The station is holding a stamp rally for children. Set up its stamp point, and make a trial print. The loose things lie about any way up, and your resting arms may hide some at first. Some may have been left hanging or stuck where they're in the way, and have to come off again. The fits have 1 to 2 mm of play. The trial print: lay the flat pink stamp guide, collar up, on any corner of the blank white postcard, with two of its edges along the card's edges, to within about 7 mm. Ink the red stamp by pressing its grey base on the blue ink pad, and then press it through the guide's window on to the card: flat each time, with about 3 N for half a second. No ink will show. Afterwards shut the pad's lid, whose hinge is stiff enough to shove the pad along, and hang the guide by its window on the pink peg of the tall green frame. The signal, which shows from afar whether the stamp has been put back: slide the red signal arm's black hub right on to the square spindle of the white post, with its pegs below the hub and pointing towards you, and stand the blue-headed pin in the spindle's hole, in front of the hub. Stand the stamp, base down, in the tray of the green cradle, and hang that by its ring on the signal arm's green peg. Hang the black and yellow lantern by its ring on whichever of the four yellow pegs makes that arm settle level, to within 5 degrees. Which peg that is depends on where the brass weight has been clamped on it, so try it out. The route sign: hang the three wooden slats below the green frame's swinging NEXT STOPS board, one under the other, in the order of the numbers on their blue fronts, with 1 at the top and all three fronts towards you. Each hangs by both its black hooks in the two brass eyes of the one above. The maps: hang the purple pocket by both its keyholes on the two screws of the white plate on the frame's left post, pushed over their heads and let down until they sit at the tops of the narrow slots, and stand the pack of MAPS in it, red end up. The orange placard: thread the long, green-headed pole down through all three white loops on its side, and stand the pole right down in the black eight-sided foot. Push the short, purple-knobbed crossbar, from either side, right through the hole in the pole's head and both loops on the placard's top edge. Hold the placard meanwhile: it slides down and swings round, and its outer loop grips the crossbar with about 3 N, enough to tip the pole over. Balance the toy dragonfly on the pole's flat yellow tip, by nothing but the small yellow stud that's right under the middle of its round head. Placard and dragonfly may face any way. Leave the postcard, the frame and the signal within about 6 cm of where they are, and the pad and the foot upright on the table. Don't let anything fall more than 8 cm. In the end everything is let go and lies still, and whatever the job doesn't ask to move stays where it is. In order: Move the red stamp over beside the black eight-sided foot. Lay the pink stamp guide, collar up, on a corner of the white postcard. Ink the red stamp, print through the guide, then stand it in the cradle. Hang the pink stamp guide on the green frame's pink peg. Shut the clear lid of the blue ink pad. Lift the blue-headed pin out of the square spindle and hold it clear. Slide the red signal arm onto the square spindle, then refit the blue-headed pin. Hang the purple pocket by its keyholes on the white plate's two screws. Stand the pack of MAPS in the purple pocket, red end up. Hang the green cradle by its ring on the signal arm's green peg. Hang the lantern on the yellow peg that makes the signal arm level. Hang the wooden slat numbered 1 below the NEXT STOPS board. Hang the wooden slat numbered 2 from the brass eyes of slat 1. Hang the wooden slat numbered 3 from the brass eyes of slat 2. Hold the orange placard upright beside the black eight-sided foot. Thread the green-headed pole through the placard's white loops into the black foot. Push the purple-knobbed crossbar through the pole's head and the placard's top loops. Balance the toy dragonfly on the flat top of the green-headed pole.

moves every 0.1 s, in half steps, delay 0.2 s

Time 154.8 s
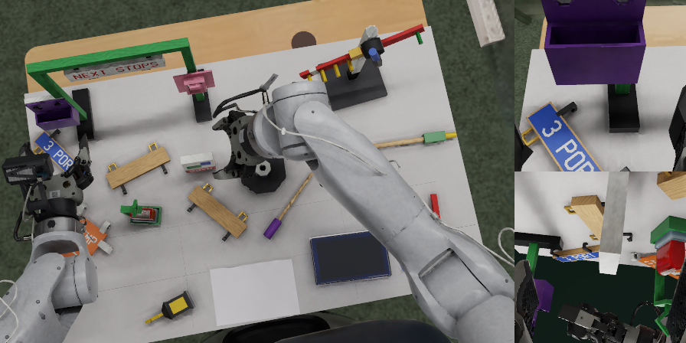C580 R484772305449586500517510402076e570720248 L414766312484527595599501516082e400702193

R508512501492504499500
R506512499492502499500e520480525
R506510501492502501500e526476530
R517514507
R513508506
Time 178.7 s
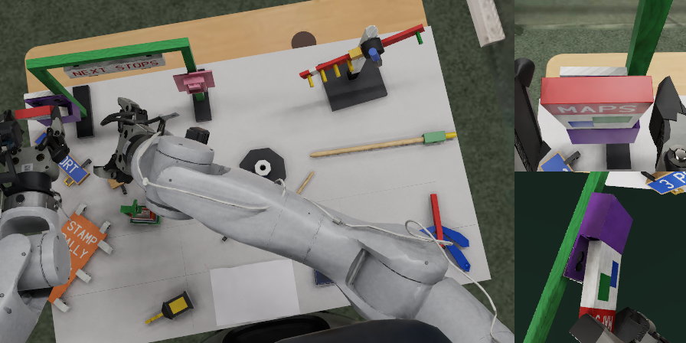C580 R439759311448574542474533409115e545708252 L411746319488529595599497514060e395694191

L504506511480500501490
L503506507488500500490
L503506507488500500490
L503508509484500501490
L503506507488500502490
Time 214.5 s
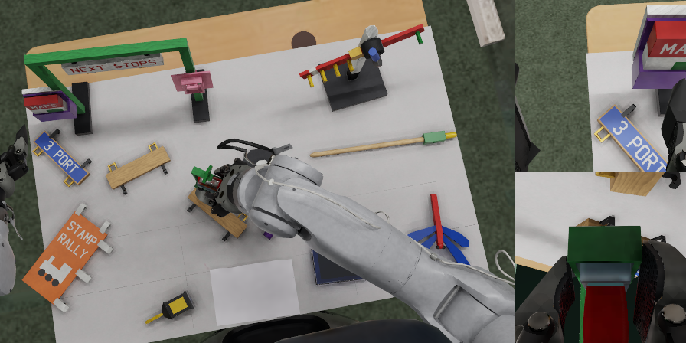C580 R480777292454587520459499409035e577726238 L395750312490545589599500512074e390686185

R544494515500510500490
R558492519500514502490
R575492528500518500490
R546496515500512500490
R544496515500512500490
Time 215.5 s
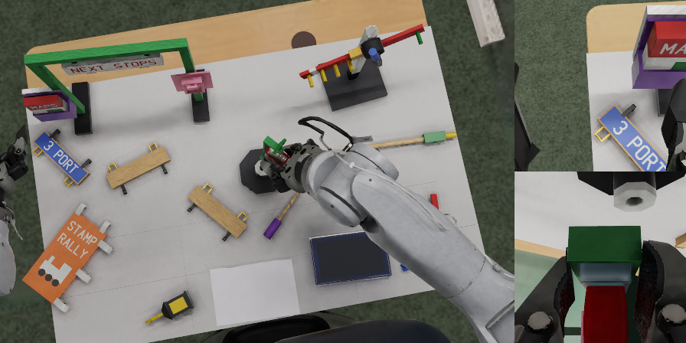C580 R509774303461587531436499423035e595726232 L395750312490545589599500512074e390686185

R572494532500518500490
R544496519500510500490
R545496521500512500490
R555496525500514500490
R572496534502518500490
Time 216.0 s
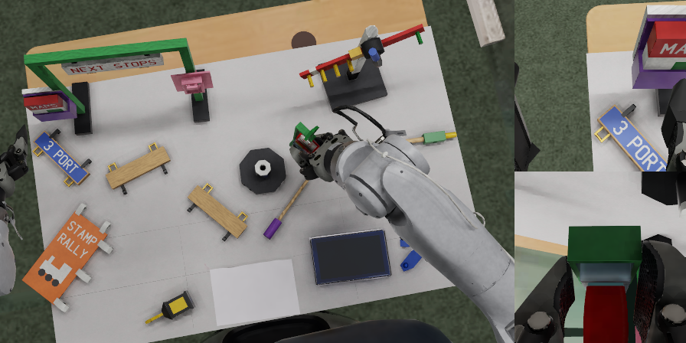C580 R522773308465587535429499430035e601725231 L395750312490545589599500512074e390686185

R543496521502512500490
R543496523500512500490
R552496530500514500490
R569496539500518500490
R543498523500512500490
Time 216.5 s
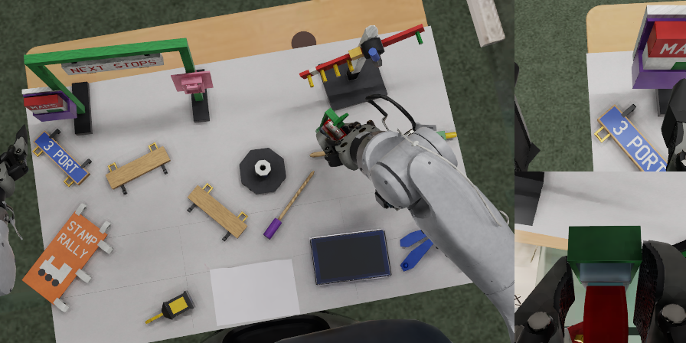C580 R534772314469587539421499439035e605723229 L395750312490545589599500512074e390686185

R543498525502512500490
R551498534500516500490
R566498545500520500490
R540496529500512500490
R537496532502512500490
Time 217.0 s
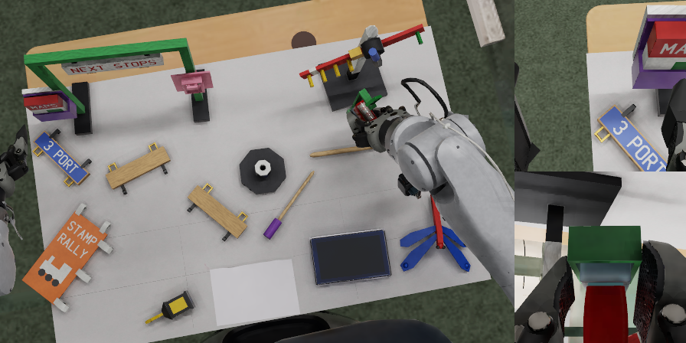C580 R547772322475587542414499450035e608722229 L395750312490545589599500512074e390686185

R546496542502518500490
R555496549500520500490
R535494534500512500490
R524494530502510500490
R521496532502512500490
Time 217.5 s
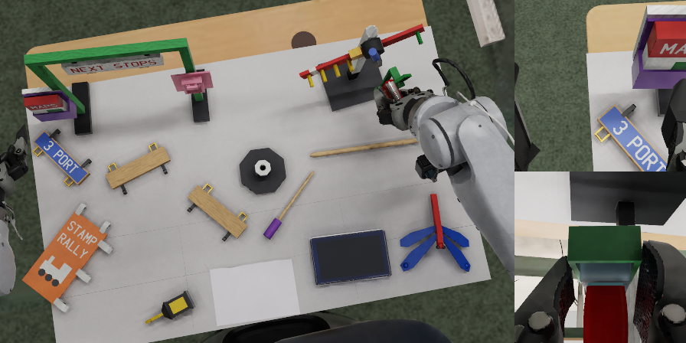C580 R559772331481587545408500461035e608721232 L395750312490545589599500512074e390686185

R521496532500512502490
R514494527500508502490
R511496522502506500490
R509496518502506500490
R508496513
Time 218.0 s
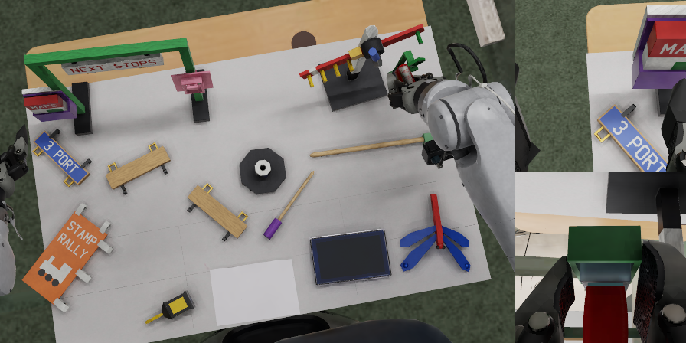C580 R564772337485587546405500469035e607720235 L395750312490545589599500512074e390686185

R508496513502504502490
R508496515502506502490
R506496515
R502496511
R501496506
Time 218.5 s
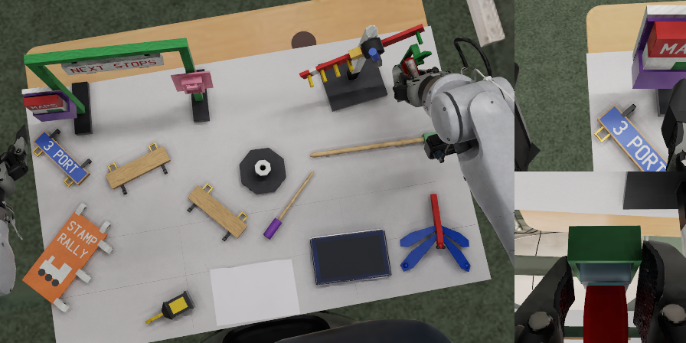C580 R566772340487587547404500473035e606720236 L395750312490545589599500512074e390686185

R499496504
R499496504
R497496504
R498498502
hold
hold
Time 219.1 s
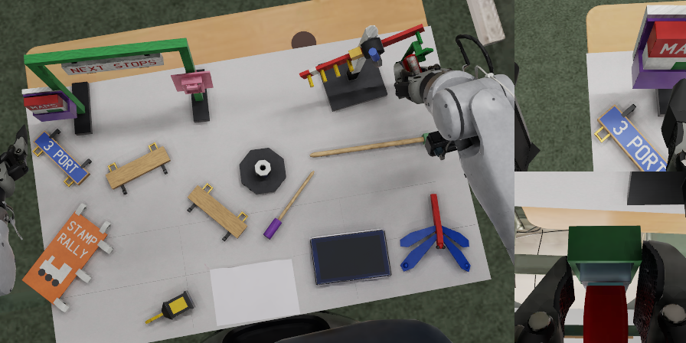C580 R567772341487587548404500473035e605720237 L395750312490545589599500512074e390686185

hold
R500500502
R500500502502502500490
R496500510
R494502515
R495500521
R494500523
R496500515
R496500512
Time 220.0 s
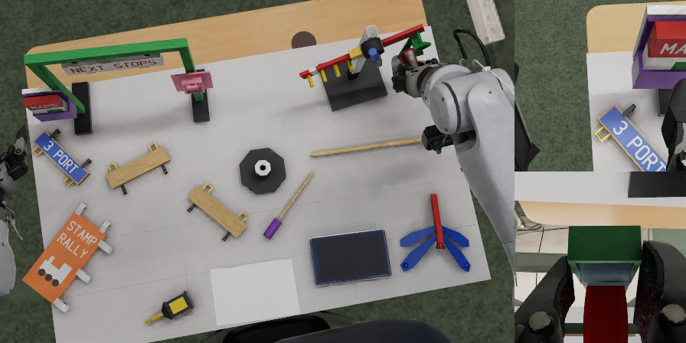C580 R566772344487586548403499474035e604719239 L395750312490545589599500512074e390686185

R496500512
R496500514
R496504510
R499510504
R500512500
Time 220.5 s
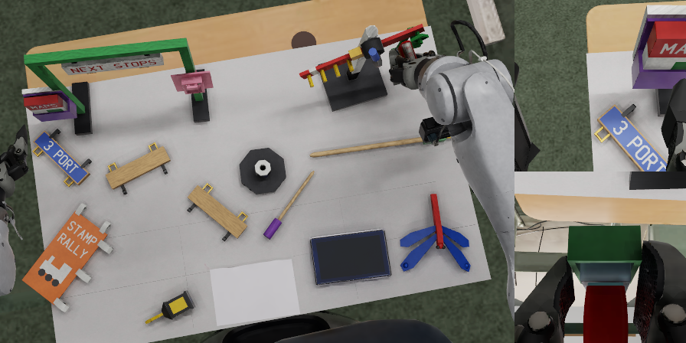C580 R565772347487586548403499474035e602719242 L395750312490545589599500512074e390686185

R500508500
R500504500
R500502500
hold
hold
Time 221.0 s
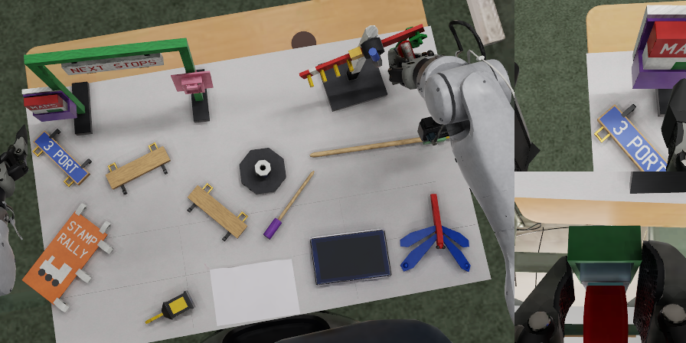C580 R565774348487586549403499474035e601719242 L395750312490545589599500512074e390686185

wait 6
R498506500
R498512500
R498518498
R496520497
R497520495
R497520495
R499520496
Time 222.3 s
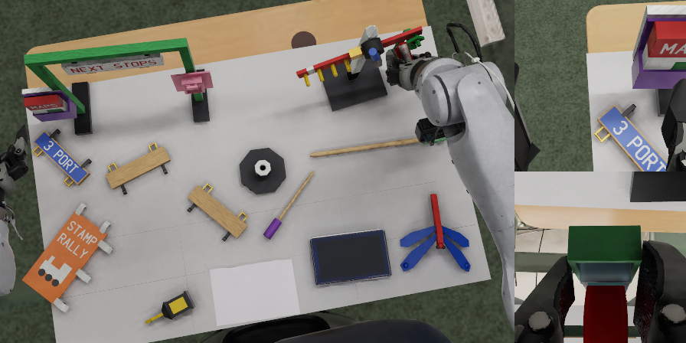C580 R564776348487586549403500474035e600719242 L395750312490545589599500512074e390686185

R497520495
R495520495
R493520495
R491518494
R491518494
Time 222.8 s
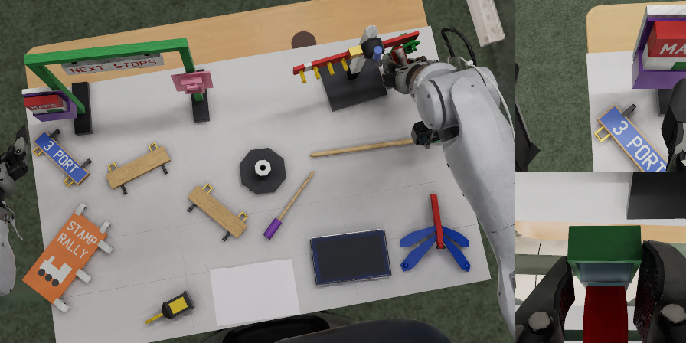C580 R564781348487586549403500475035e599720242 L395750312490545589599500512074e390686185

R491516494
R493516495
R495512495
R495512495
R495514495
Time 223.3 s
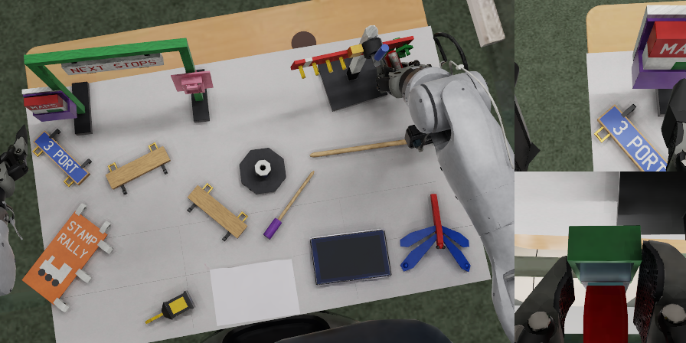C580 R562784347487586549403500474035e597721242 L395750312490545589599500512074e390686185

R495514495
R497508495500500500517
R498504498500500500517
R500502498500500500514
hold
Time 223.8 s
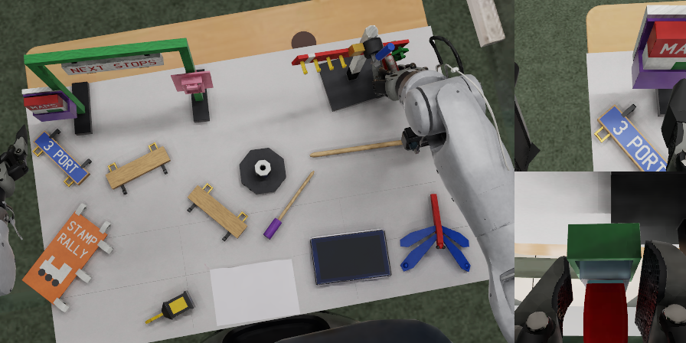C580 R561786347487586549403500474042e597721241 L395750312490545589599500512074e390686185

hold
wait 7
R501494496
R504486490
R506474485
R507468481
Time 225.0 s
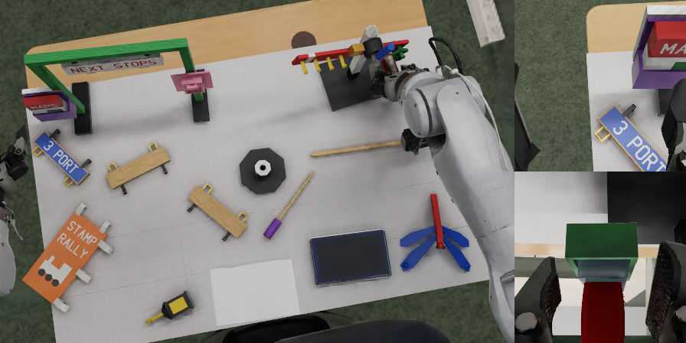C580 R560786346487586549403500474050e597721241 L395750312490545589599500512074e390686185

R508458477500500500515
R510452473500500500515
R508468485502500500509
R505490495
hold
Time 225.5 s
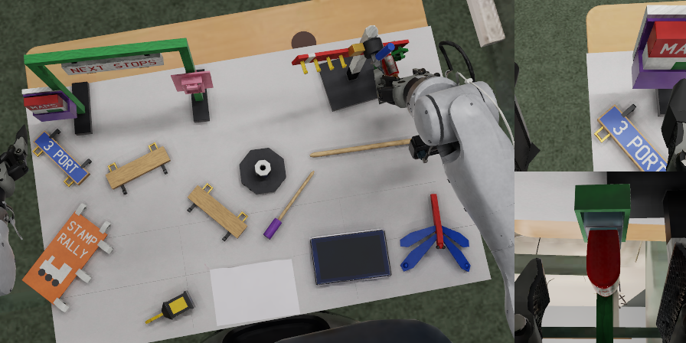C580 R562776341487586549403500474064e602721237 L395750312490545589599500512074e390686185

hold
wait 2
L511508481502516498500
L522514463504530499500
L519526444504532501500
L525528441504534499500
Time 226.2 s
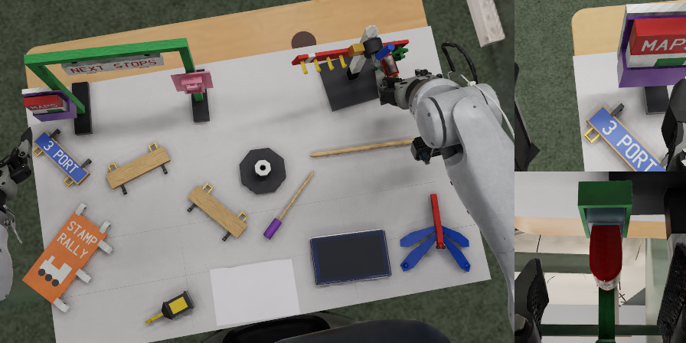C580 R562776340487586549403500474065e603721236 L398750310498543590600498503074e390685184

L526532437502532498500
L524530435502530500500
L515522456502520500500
L515524456502520500500
L527522448504526499500
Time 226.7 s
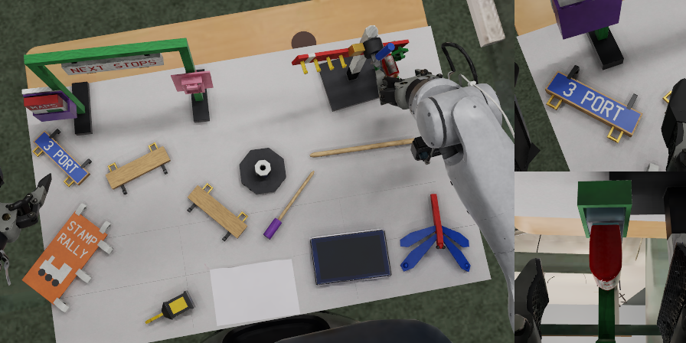C580 R562776340487586549403500474065e603721236 L406756296525539589596497474074e388680180

L522526451500520500500
L520524452500520500500
L527522446504526499500
L522526449502520498500
L528526450500520498500
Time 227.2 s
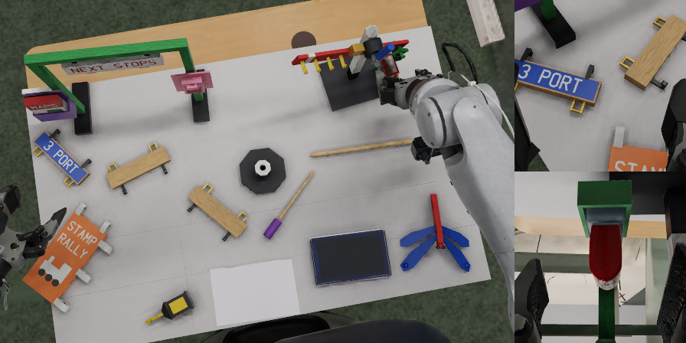C580 R562776340487586549403500474065e603721236 L412760284544535583589498454074e389680179

L537526443503526496500
L532526448503522496500
L532528448503520496500
L537526443505524497500
L532526448502522498500
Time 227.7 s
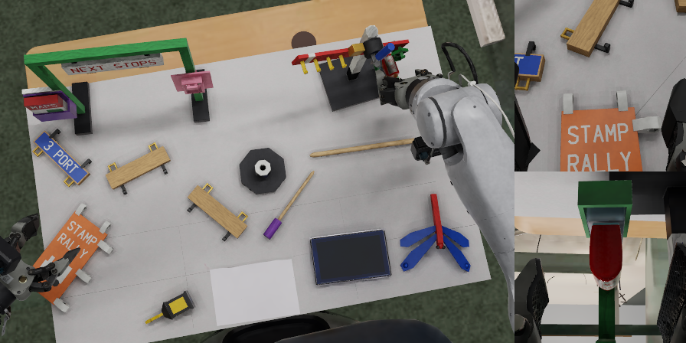C580 R562776340487586549403500474065e603721236 L419765271561533573577499436074e389683178

L532524450503522496500e513528494
L537524445505526497500e515532496
L532524454503520496500
L532524454503522496500
L537524447505526497500
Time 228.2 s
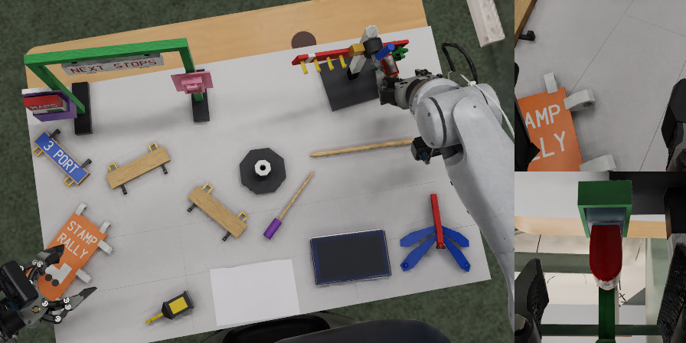C580 R562776340487586549403500474065e603721236 L427771256576529558561500421074e392688178

L531520456503520496500
L531520458500510498500
L536522451
L539524443
L524516463
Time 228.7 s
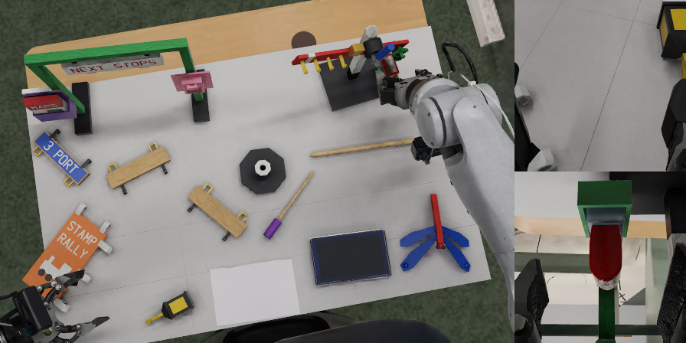C580 R562776340487586549403500474065e603721236 L434775245584527547548502412074e393691178

L519512471
L519512473
L519512471
L516510476
L515508482
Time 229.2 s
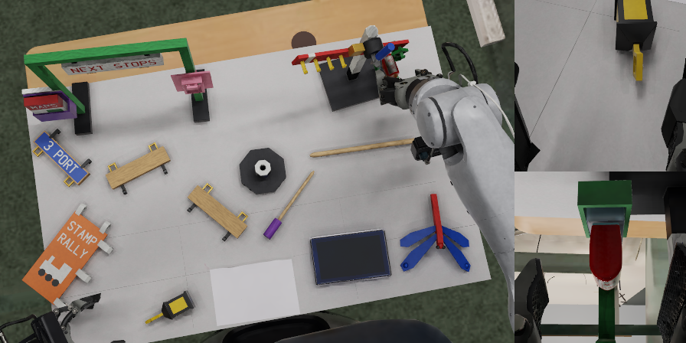C580 R562776340487586549403500474065e603721236 L439779235585527546548501412074e394691175

L513508484
L514506488
L514506488
L514506488
L514506488
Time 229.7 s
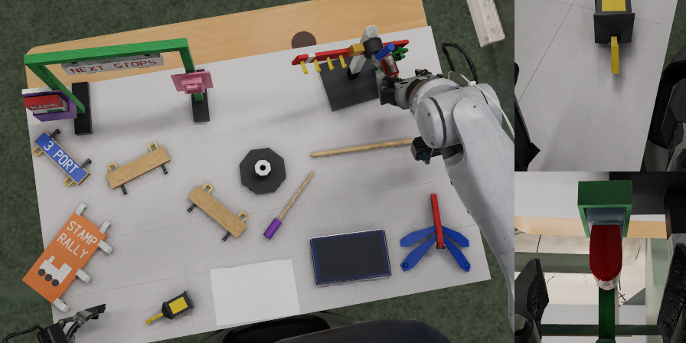C580 R562776340487586549403500474065e603721236 L441781231584528546547501412074e394691174

L513504492
L511502498
L510500500
L508500499
L508502499
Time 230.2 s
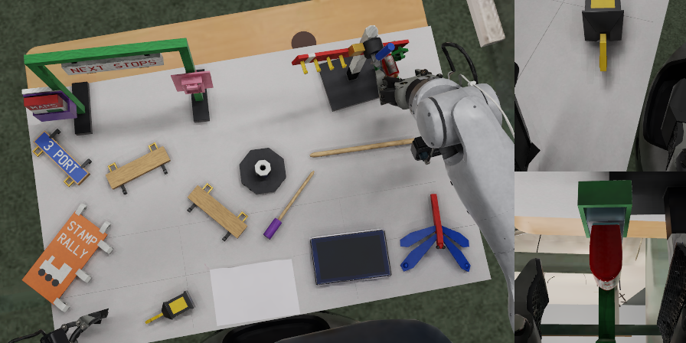C580 R562776340487586549403500474065e603721236 L442782229584528546547501412074e394692173

L506502501
L506502501
hold
hold
hold
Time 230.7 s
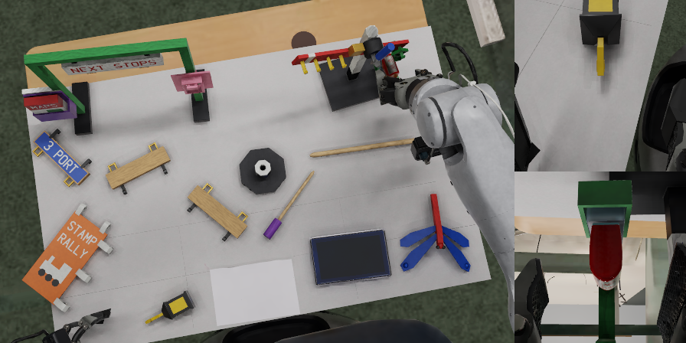C580 R562776340487586549403500474065e603721236 L443782229585527546548501412074e395692173

L515516506502502500460
L526530512502502500460
L528528517500502498468
L524518516500502500487
L522508516
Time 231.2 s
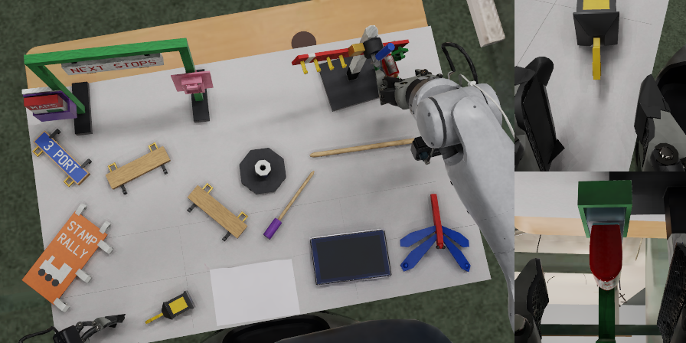C580 R562776340487586549403500474065e603721236 L446785230585527545547501412042e397695174

L522504512
L519502509
L515502508
L513502508
L513500508
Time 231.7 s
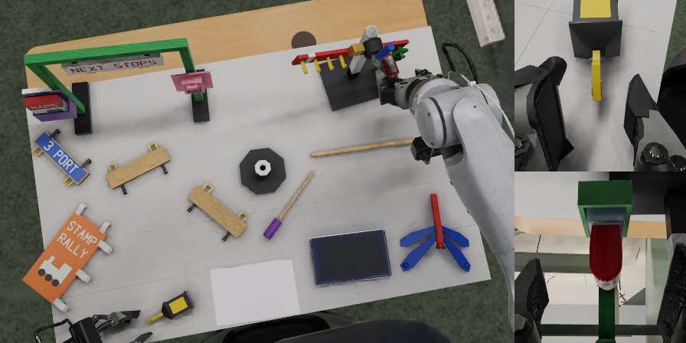C580 R562776340487586549403500474065e603721236 L451788233585527545546501411030e399699175

L513500508
L513502508
L509502506
L504502501
hold
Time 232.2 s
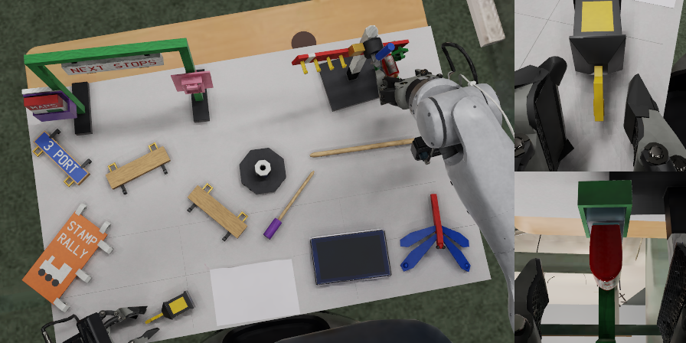C580 R562776340487586549403500474065e603721236 L454788235585526545546502411030e400700176

hold
hold
L500500500500500500471
L500500500500500500471
L500500500500500500483
hold
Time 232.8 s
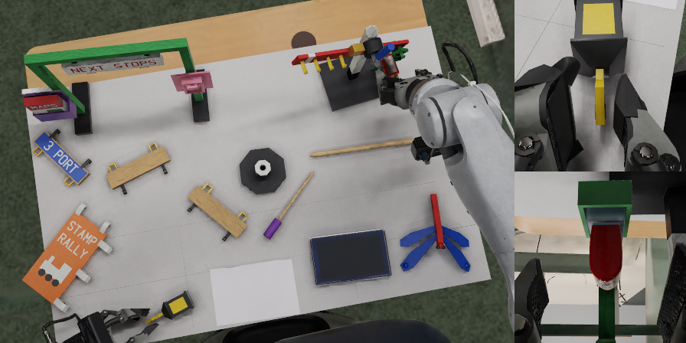C580 R562776340487586549403500474065e603721236 L454788235585526545546502411011e400700176

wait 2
R490474488505490497500 L500494500
R481446477507482493500 L500490500
R478436470509478491500 L498486502
R487460482507486493500 L489488502
R483466477507486493500 L490478500
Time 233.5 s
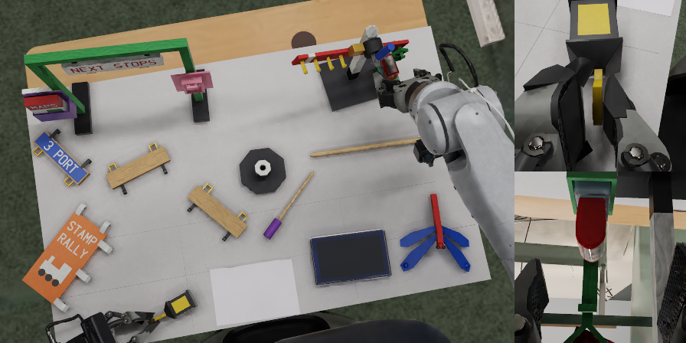C580 R560769337485585551406503467065e606721235 L455788235586526545546501411005e399700175

R473456467507480491500 L492466501
R469448465509476491500 L491462503
R467452462509476491500 L505464521489496502496
R464456460510474489500 L518464537479494505496
R465460462509476491500 L524460540481494503496
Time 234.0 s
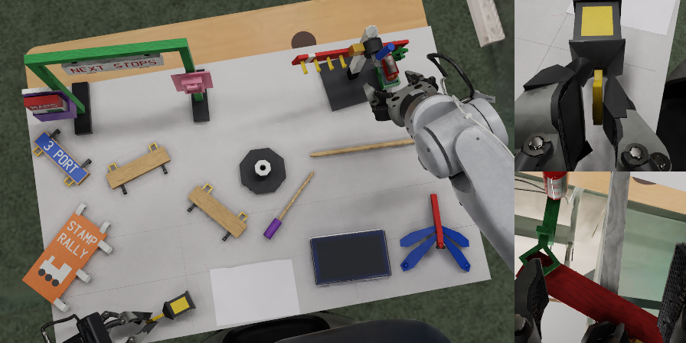C580 R553757331481581555413512452065e611719232 L456782236585528545547499412005e396695174

R465466462509478491500 L525460545483494503496
R464470460510478489500 L529460547481494503496
R460472459509476491500 L530454551481494503496
R460474459509476491500 L530454551483496503496
R460478459512476490500 L530454553485496504496
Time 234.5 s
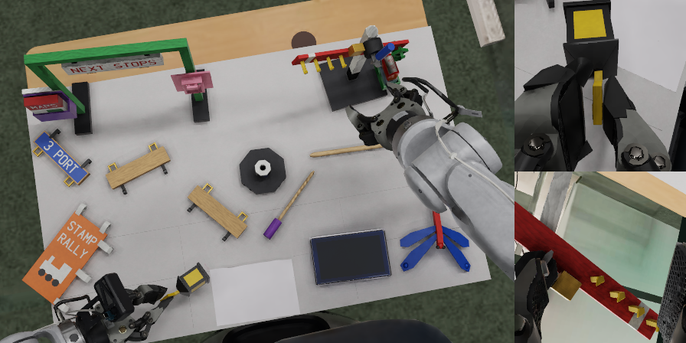C580 R544747321476578558426524437065e615717231 L463774247581539544553484417005e392688175

R458480459509476491500 L530456553485494504496
R458484459509478491500e511488510 L530456553486494502496
R458484461509478491500e510486512 L532454554486496502496
R458484461509476491500 L536454556486496502496
R459486463512476490500 L540452557488494500496
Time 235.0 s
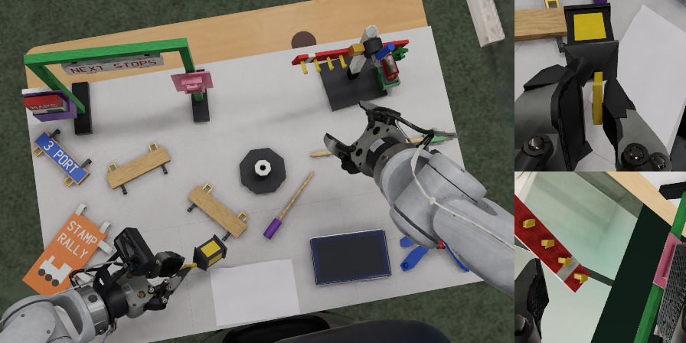C580 R534742311470575559442535426065e617715232 L472765259577549540558471423005e391687178

R460490461512476490500 L540454557488494502496
R460492461509476491500 L540454555486494502496
R459492463509478491500 L540450557486494500496
R459492465509478491500 L540452557486496500496e524538542
R459494465509476493500 L540452557486496500496e529540547
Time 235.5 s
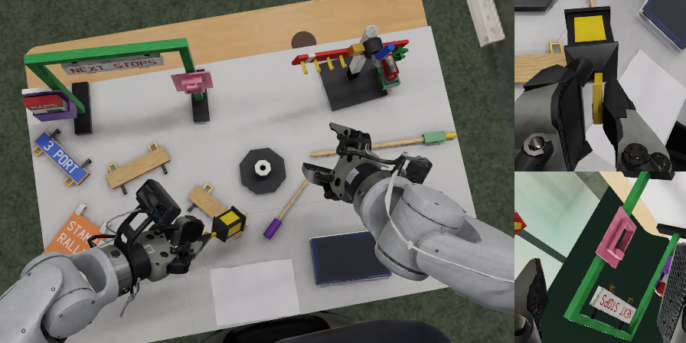C580 R524739302464572559462547420065e617714233 L481756271574558535563461432005e394693186

R463496468509476493500 L539452559486492502496
R466498470509478491500 L536456554484492501496
R470496475509480493500 L533458548486496500496
R477496480507486497500e500494512 L523470536492496501496
R484498485505488497500 L520476529492496501496
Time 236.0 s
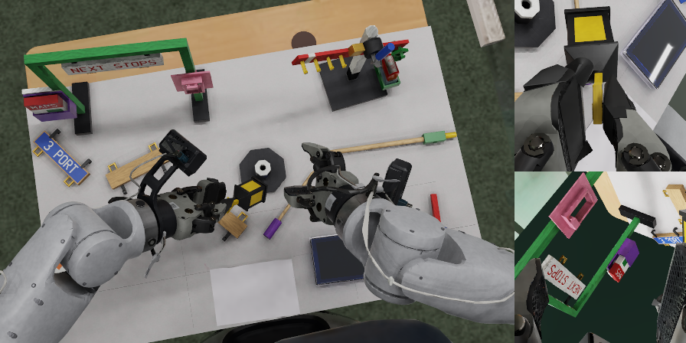C580 R515738294457570557482556419065e615714235 L490747284571565529567452443005e401701199

R488500488505488495500 L519480523490496500496
R489498490505490495500 L516480525492496501496
R489498492505490497500 L511484518494498501496
R491498494504492499500 L510486516494498501496
R493500495504494499500 L508488513
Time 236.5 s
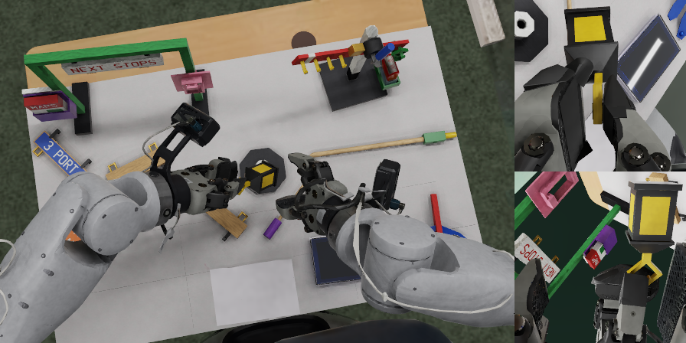C580 R511738290454569555492559420065e615713237 L494743290569568526569449450005e405703208

R495500493503494496500 L508488513496498499496
R493500493503494496500 L508490511494498499496
R493500495 L508488511496498499496
R495500495502496498500 L507492509
R496498497 L503494507
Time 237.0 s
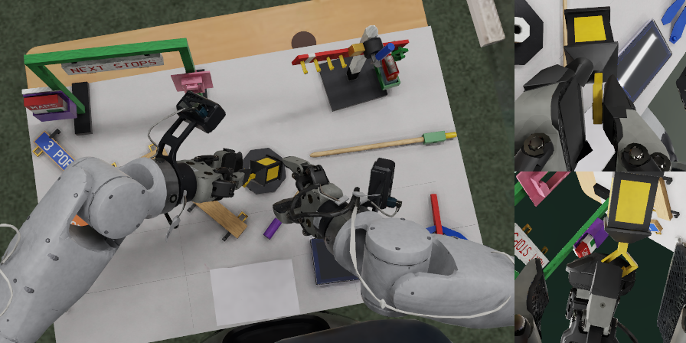C580 R510738289452569555498562421065e615713238 L496741293568570523571446454005e407703212

L500496502
L500498502
hold
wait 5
R490514511500500500483
R483526520500500500483
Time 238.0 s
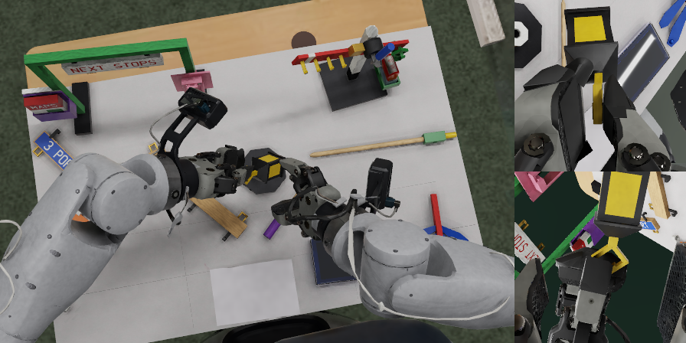C580 R509737288452569555500562422065e615713238 L497740294568570523571446454005e408703214

R488524514500502500489
R490518511
R488518512
R490516513
R490512511
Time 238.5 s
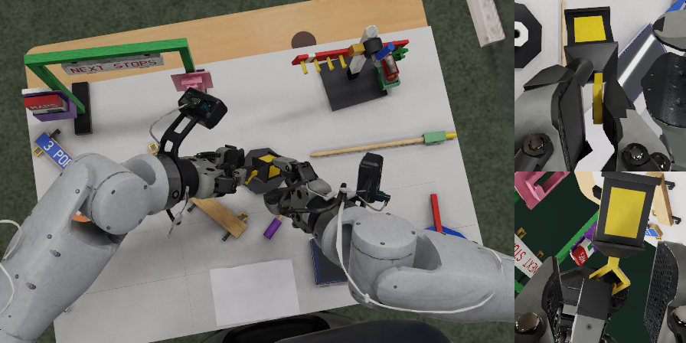C580 R506742292452568555500563422048e612715239 L497740294568570523571446454005e408703214

R491510509
R493512507
R495508505
R495508505
R493510507
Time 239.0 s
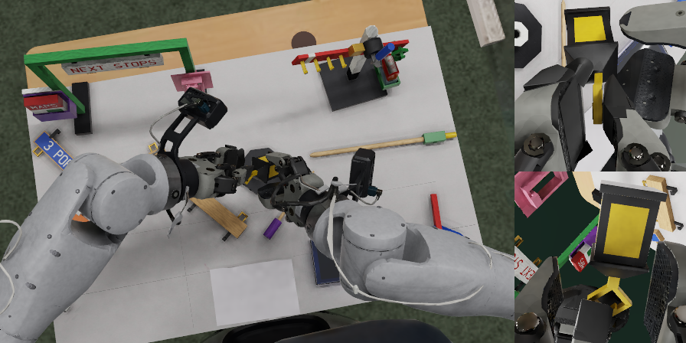C580 R504745294452568555499563422048e610716239 L497740294568570523571446454005e408703214

R495508505
R497504504
hold
hold
hold
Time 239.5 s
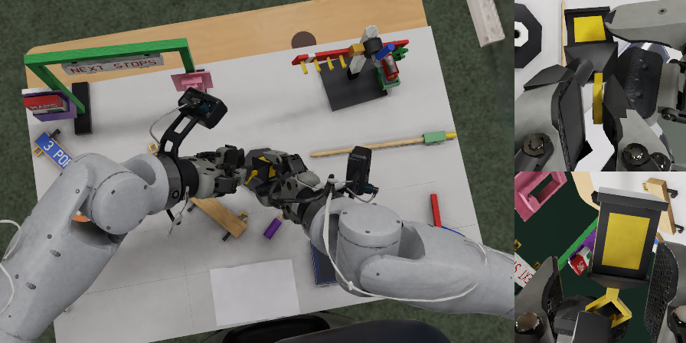C580 R503746295452568555499563422048e609716240 L497740294568570523571446454005e408703214

R500500500500500500466
R500500500500500500466
R500498502500500500478
R500498502500500500481
R500496502500500500481
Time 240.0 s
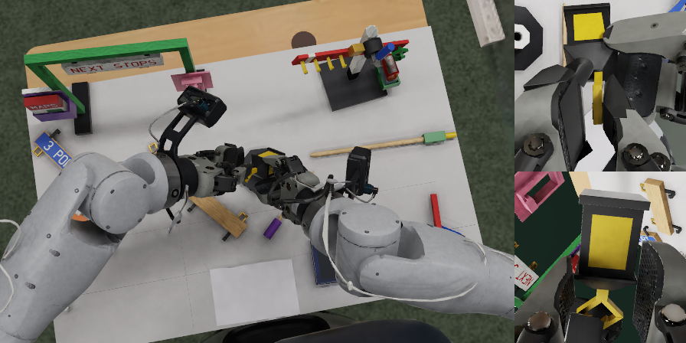C580 R503747295452569555500562422034e609716240 L496739294568569524571446454005e408703214

R500496502500500500481
hold
hold
L500500500498500500514
L500500500500500500513
L494492499500500500510
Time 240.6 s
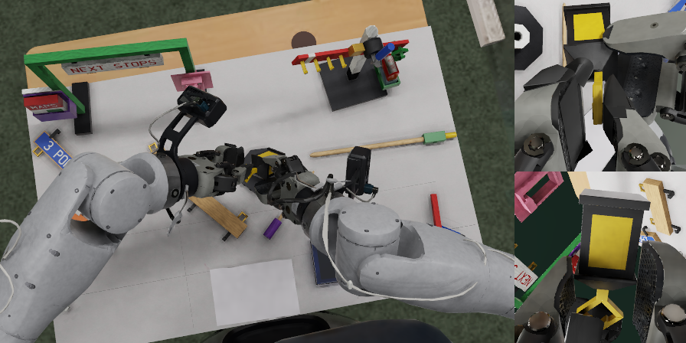C580 R503747295452569554500562422034e609716240 L496739294568569523571446454006e408703214

R501506494 L488482502
R501506494 L474474500
R501506496 L466470499
R500504498 L458462497
L454458495
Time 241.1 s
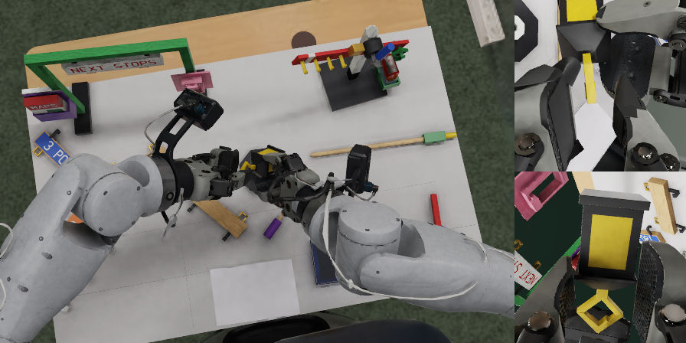C580 R503746295452568555500563422034e609716240 L495737292569569522570445454017e406702213

L468474499
L485490504
L493498503
L493496505
L493496505
